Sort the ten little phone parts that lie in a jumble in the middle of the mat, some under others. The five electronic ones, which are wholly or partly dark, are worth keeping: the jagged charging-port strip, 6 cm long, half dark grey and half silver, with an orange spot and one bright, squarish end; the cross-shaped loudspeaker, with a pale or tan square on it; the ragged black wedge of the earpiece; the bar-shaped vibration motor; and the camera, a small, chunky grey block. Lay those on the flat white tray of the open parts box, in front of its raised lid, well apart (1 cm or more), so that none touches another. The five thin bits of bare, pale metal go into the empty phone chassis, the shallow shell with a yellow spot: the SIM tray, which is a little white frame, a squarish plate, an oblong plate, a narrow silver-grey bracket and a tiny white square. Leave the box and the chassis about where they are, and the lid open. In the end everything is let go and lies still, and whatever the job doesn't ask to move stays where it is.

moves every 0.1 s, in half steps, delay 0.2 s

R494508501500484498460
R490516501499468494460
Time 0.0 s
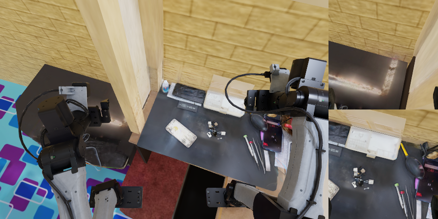C565 R580641322499588547600501499098 L443638323499554584600500501098

R480530504501454492460
R473536507503448492460
R463550507503446492471
R454554506505444491490
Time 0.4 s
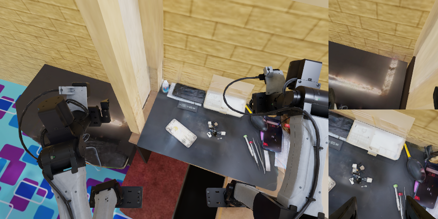C565 R579645322496589544599499512038 L443638323499554584600500501098

R448558502505442491500
R448560502505442491500
R448560504505442493500
R448560504505442493500
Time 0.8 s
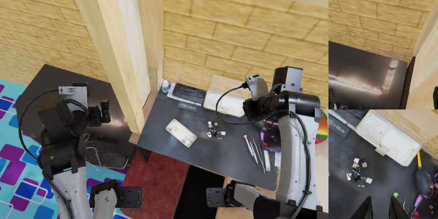C565 R574657324488590541593495538019 L443638323499554584600500501098

R448562502505442493500
R450564502505442493500
R452568504503442494500
R452570506501442494500
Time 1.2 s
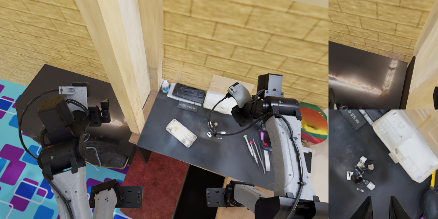C565 R566670325481591537576490564019 L443638323499554584600500501098

R452576504499442492500
R454578502499442492500
R458572501501442494500
R464566500501444494500
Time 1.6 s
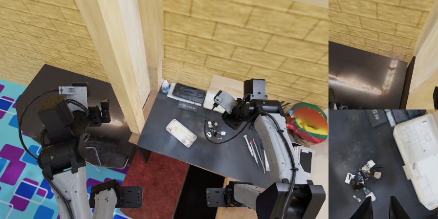C565 R561681326476592532558487580019 L443638323499554584600500501098

R474542499502458498500
R479536496502458498500
R482532498502454498500
R484528498500462498500
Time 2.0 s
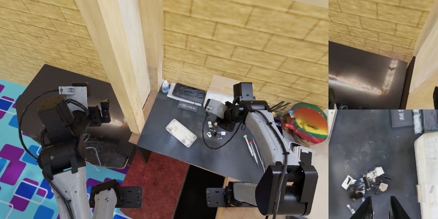C565 R557691326473593525537486592019 L443638323499554584600500501098

R484526498500472500500
R484522498500482502500
R483524496497488504500
R483524494497492504500
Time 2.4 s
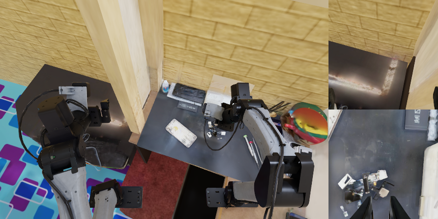C565 R557696326472594521522485596019 L443638323499554584600500501098

R485520496497494504500
R487518495497494504500
R490516497497496504500
R492514497
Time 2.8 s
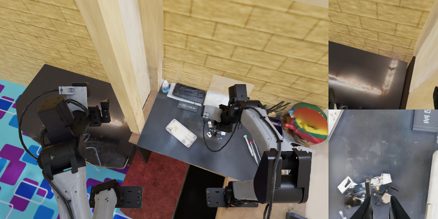C565 R556699326472594518519487597019 L443638323499554584600500501098

R496512498496500502500
R496508498
R496506498
R494504501
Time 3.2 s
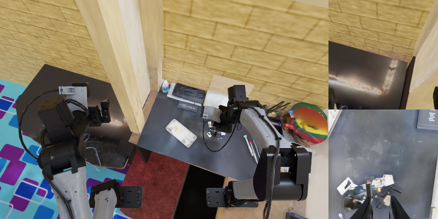C565 R556701326472595517519488598019 L443638323499554584600500501098

R494504501
R494502501
R494502501
R494502501
R496502500
R494502501
R494502501
R494502501
R494502501
R494502501
R496502500
R496500500
R496500498
R496500498
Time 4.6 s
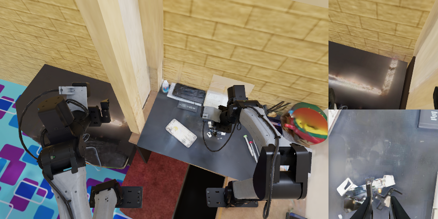C565 R556702326472595516519489598019 L443638323499554584600500501098

R496500500
R496500500
R496500498
R496498500
R496500500
R496500500
R496498500
R496498498
R494510497496498502500
R493518493494496501500
R493522491490494501500
R493518493492494501500
R495514495494496501500
R495512495494496501500
R497510494
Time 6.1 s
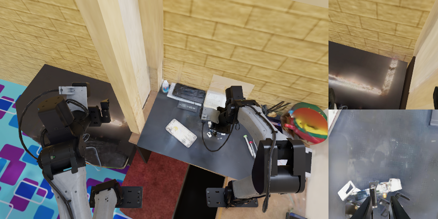C565 R555706325472595511518494598019 L443638323499554584600500501098

R497510494496496500500
R497510494496498498500
R498510496
R500506496
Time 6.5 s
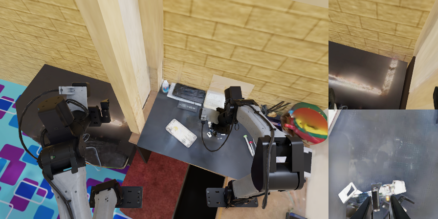C565 R555707324472596509517496598019 L443639323499554584600500501098

R502504498
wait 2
R503508496496500498500
R503512496494500499500
R505512495
R504510498
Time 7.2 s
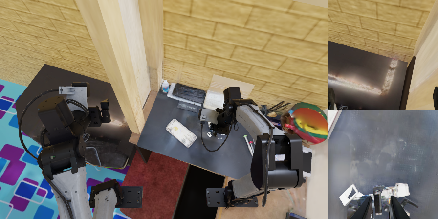C565 R555709324472596507517498599019 L443639323499554584600500501098

R504508498496500498500
R504508498
R504506498
hold
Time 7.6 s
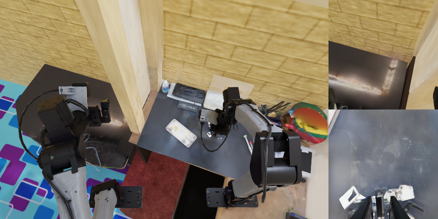C565 R555710323472596504517500599019 L443639323499554584600500501098

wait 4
R504502500
R502504498498500498500
R502506498
R502504498
R504504498
R504504500
R504504500
R502504500
R502504500
R502504500
R502504500
R504504500
R504504500
R502504500
hold
R502504500
R504504500
R504504500
R502504500
hold
R502504500
R504504500
R504504500
R502504500498500498495
R502504500498500498495
R502504500500500498492
R502502502500500498493
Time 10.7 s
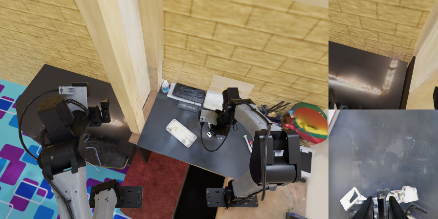C565 R555711322472596503517502599014 L443639323499554584600500501098

R502502504500500498495
R504502503502500498495
R504502503502500498495
R502502504502500498495
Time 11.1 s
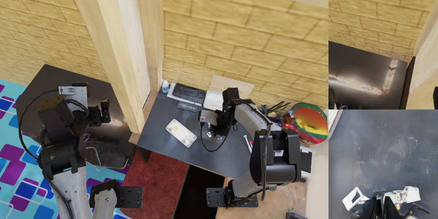C565 R555711322472596502517503599009 L443639323499554584600500501098

R502502504502500498505
R502502504
R504502503
R502502504
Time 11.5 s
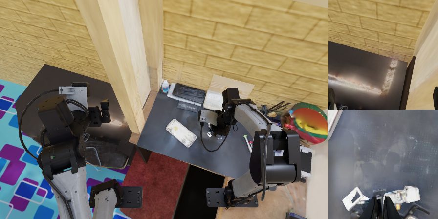C565 R555711322472596502517503599009 L443639323499554584600500501098

R502502504
R502502504
R502502504
R502502504
R502472514512500501500
R501442522525500503500
R499434524527516505500
R499432522527532507500
R498444520519546508500
R498452514511554511500
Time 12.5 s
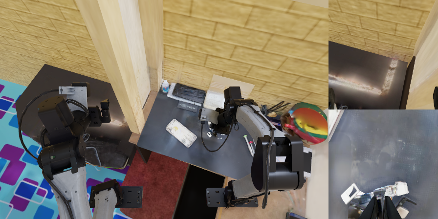C565 R555706324472595511519495598009 L443639323499554584600500501098

R499456522509558511500
R499456526510560513500
R498460532510562513500
R496460535510562513500
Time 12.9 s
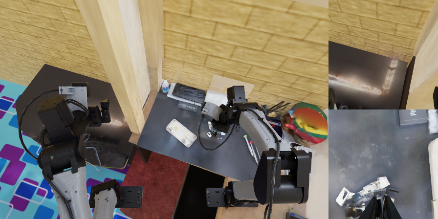C565 R555700329474593525545489588009 L443639323499554584600500501098

R496464537510562513500
R499462540512562513500
R499462544514562512500
R502462546514562512500
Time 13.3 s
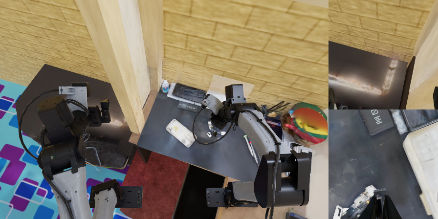C565 R555698333478592533566489574009 L443639323499554584600500501098

R502464548514564512500
R502466550514564512500
R501468554514564512500
R503470558516564512500
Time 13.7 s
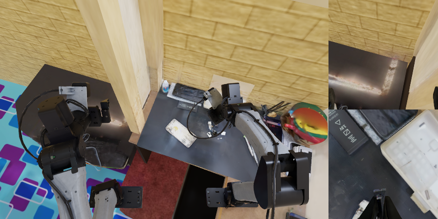C565 R555697338485590542584490553009 L443639323499554584600500501098

R504470562518564512500
R503470560518564512500
R503472560518564512500
R505472560518564512500
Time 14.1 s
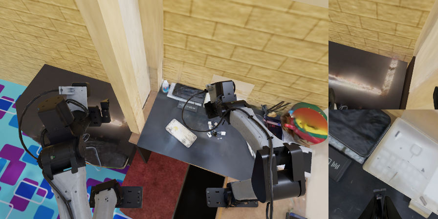C565 R554697345495588547596491527009 L443639323499554584600500501098

R505474558520564512500
R505476556520564512500
R504478546520564512500
R505480540522564511500
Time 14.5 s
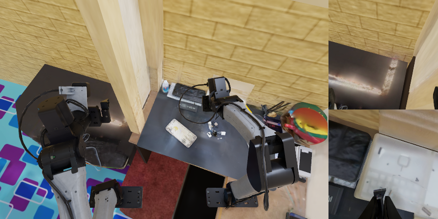C565 R554699351506587550600494499009 L443639323499554584600500501098

R504484532519550510500
R503484526519534506500
R503484524517520504500
R500484520514512502500
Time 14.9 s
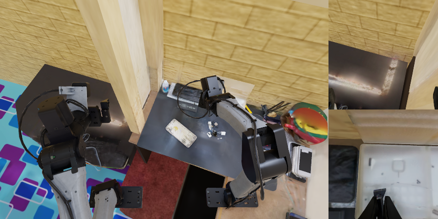C565 R555701354516585550596497473009 L443639323499554584600500501098

R500494514510508501500
R499502508508506501500
R500502504506504501500
R502504500
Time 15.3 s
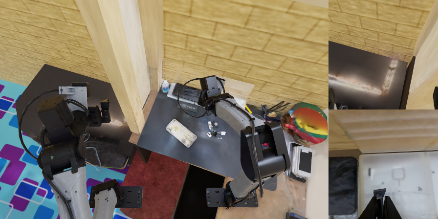C565 R555701357518583553595499469009 L443639323499554584600500501098

hold
hold
hold
hold
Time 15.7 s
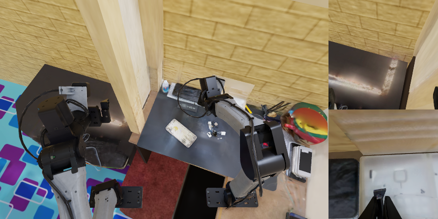C565 R555702357518583553595500468009 L443639323499554584600500501098

hold
hold
R502498500502502502514
R502498500502502502509
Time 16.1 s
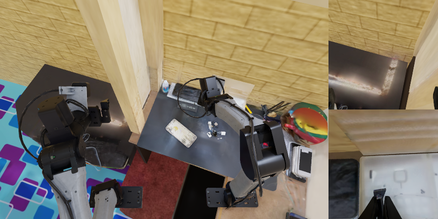C565 R555702357518582554595500468009 L443639323499554584600500501098

R502494500
R500490502
R500466504510502503500
R499444508517502504500
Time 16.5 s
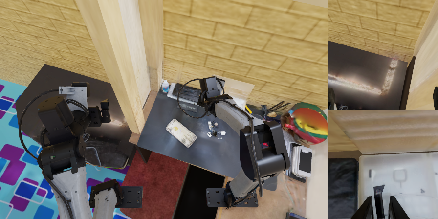C565 R555702357518582554595500468018 L443639323499554584600500501098

R499416508523502505500
R499390510531502506500
R502402498522488501520
R504430485512472497520
R504460467499458492510
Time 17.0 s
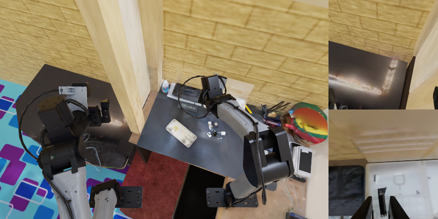C565 R555694358517578560595504469023 L443639323499554584600500501098

R503476455495450491500
R500480452495446491500
R498480450495442491500
R496482450495442491500
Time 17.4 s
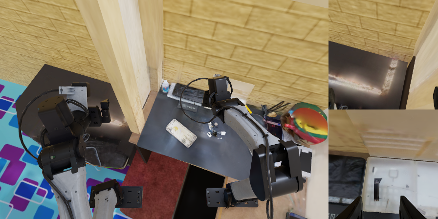C565 R556691352509579561599500485037 L443639323499554584600500501098

R496484450495440491500
R494486450497440492500
R494488450497440492500
R492490451497440492500
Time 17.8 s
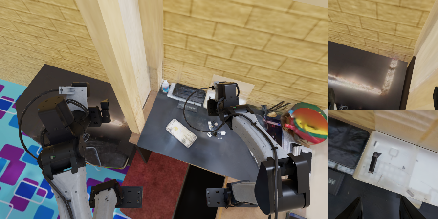C565 R557692344499583556599494510037 L443639323499554584600500501098

R492490451497440492500
R492492453499440492500
R492494453499440494500
R492496453499438494500
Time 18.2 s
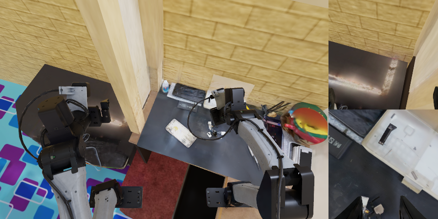C565 R558694335489587547593492536037 L443639323499554584600500501098

R494500452499438494500
R493502457501438494500
R493504459501440494500
R493506463499440494500
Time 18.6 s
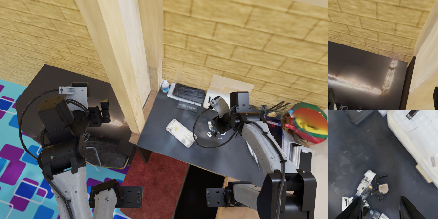C565 R559697327482591537579491560037 L443639323499554584600500501098

R494508466499440494500
R493512479499440494500
R492516485497442494500
R493518493498456498500
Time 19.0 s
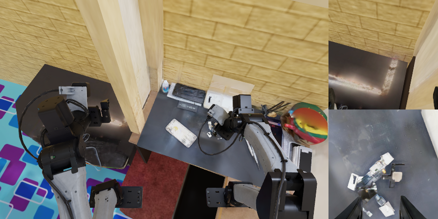C565 R560700320478594527559491580037 L443639323499554584600500501098

R494510503500472502500
R495504507503484506500
R495502509505490505500
R493496511507494505500
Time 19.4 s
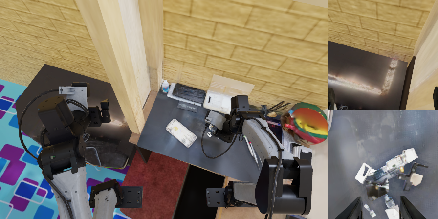C565 R560706317476596515542496591037 L443639323499554584600500501098

R493498507503496506500
R494504503501498506500
R494504501501498506500
R492502501503498506500
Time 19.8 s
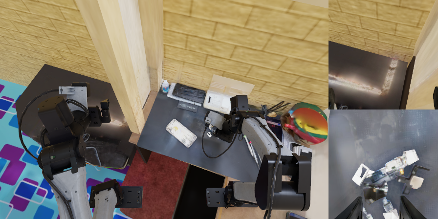C565 R560707318476596515541496591037 L443639323499554584600500501098

R492502499501498506500
R492500499
R492498499
R492494501
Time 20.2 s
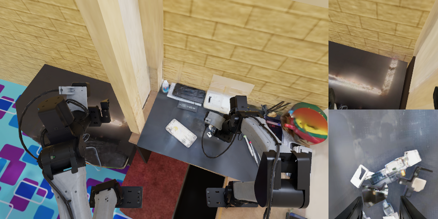C565 R560709318476596515541496591037 L443639323499554584600500501098

R492494501
R492494501
R492494501
R492494501
R492494501
R494494501
R496494500
R498496500
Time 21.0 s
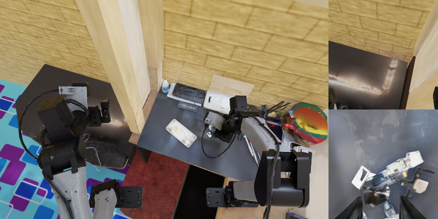C565 R560709318475596514540497591037 L443639323499554584600500501098

R500496502
R500496502
R500494502
R500494502
R500494502
R500494502
R500494502
R500494502
R500494502
R500496502
R502496502
hold
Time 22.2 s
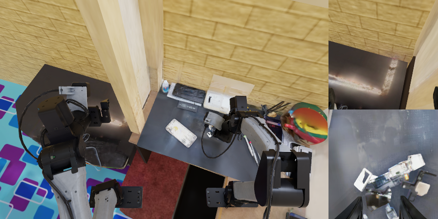C565 R559709318474595514540497592037 L443639323499554584600500501098

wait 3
R500504500498502498500
R500512500
R502512500496502498500
R501518494492502499500
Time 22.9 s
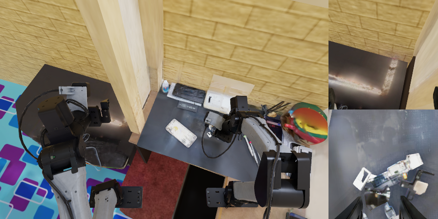C565 R559708318474595515540496592037 L443639323499554584600500501098

R501524490488502499500
R501524490488502499500
R501522490488502497500
R501520490490502497500
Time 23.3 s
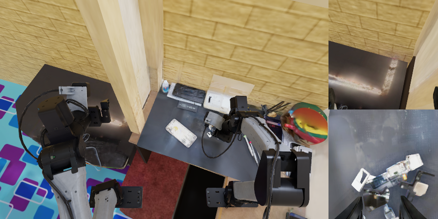C565 R559709318474595514540497592037 L443639323499554584600500501098

R501518492490502499500
R501516492492502499500
R501516494492502499500
R501514494492502499500
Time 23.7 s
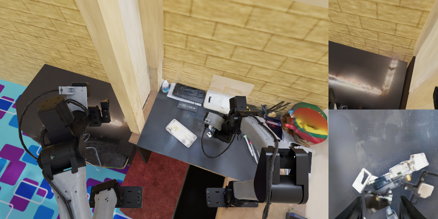C565 R559710317474596513540499592037 L443639323499554584600500501098

R501514494492502499500
R501512494494502499500
R501512494494502499500
R501512494494502499500
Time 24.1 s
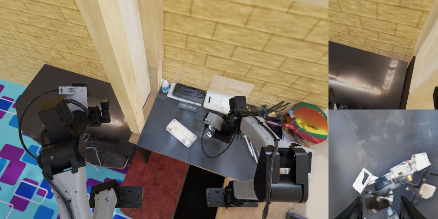C565 R559711317474596512540499592037 L443639323499554584600500501098

R501512494494502499500
R501512494494502499500
R501512494494502499500
R501510494494502499500
R502508496
R502504498
R502504498
hold
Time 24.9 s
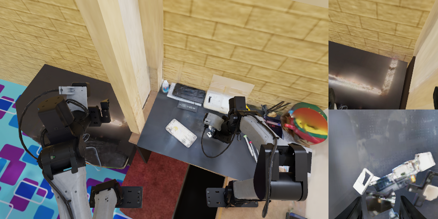C565 R559712317474596511540501592037 L443639323499554584600500501098

R502504498
R502504498
R502504498
R502504498
R502504498
R502502498498502498495
R502504498498502498495
R502504498498500498490
R502502498498500498490
R502502496498500498490
R500502498498500498490
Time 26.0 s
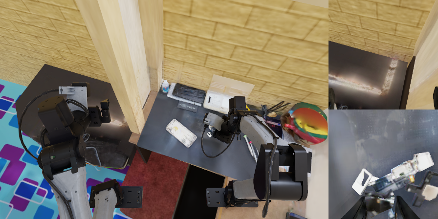C565 R559712317474596511541501591027 L443639323499554584600500501098

R500502498498500498490
R502502498498500498495
R502502498498500498495
R500502498498500498495
